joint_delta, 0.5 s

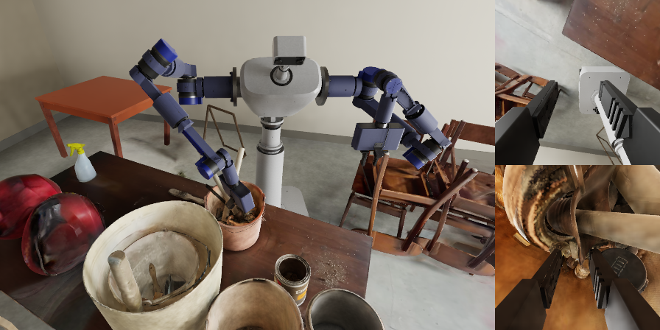R joints 65 87 -49 -84 143 44 102, 534 -164 129, -16 21 -96, -83 -55 2, 23. L joints -33 70 -42 -112 -92 129 -88, 499 299 316, 0 0 -100, 0 -100 0, 35. Base. Camera 1305 -163 862, -83 2 -56, 2 100 0

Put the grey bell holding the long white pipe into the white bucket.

R485509495503494484505499 L500500500500500500500499 B500500500
